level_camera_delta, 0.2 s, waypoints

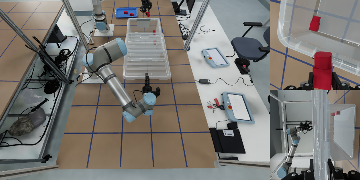R 85 776 563, 1 0 100, 0 100 0, 23. L 139 771 1473, 27 94 19, -92 31 -25, 33. Camera 1007, -1 87 48, 100 1 0

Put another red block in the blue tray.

R500500500500500500477 L458494600499500500467
